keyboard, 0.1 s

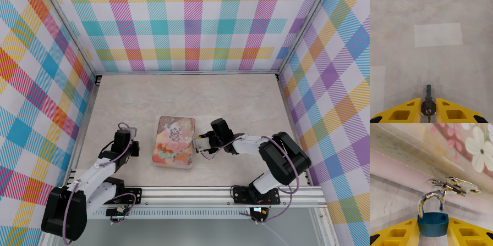R 66 921 417, -61 74 29, -19 -49 85, 24. L -268 911 405, 3 78 62, 100 1 -7, 13. Camera 959, -1 87 50, 100 1 0

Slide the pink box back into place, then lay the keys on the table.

R> r1 w1 i3 q2 x11 L> a4 f3 w7 i2 q1 x13
